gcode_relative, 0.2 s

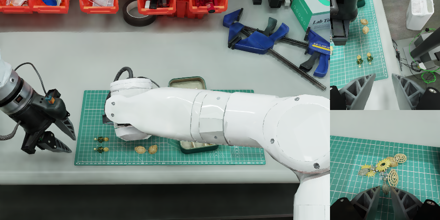R 556 46 14, 50 4 -86, 7 -100 -1, 16. L 458 191 83, -12 -45 -88, -97 26 0, 26. Camera 2 0 850, 57 -3 -82, -4 -100 0

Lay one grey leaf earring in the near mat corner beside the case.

T1 G91 G1 X0.0 Y0.0 Z0.0 A0.1 B0.1 C-0.1 S9.9
T2 G91 G1 X0.0 Y0.0 Z0.0 A0.0 B0.0 C0.0 S24.3
